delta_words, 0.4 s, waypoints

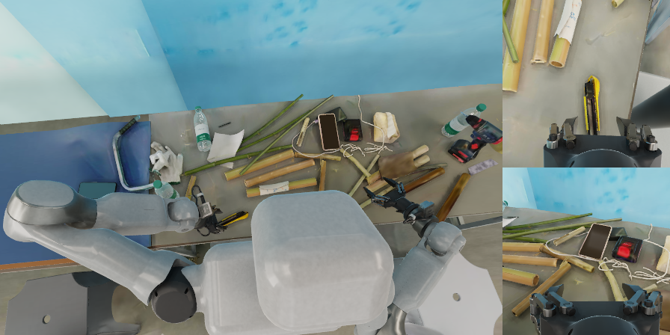R 465 1056 316, -38 56 74, 89 2 45, 89. L -117 1113 184, 36 92 13, 36 -1 -93, 60. Camera 1198, -1 94 34, 100 1 0

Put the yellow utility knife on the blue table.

L right 17 down 77 away 15 ccw 1 tipleft 1 close 1
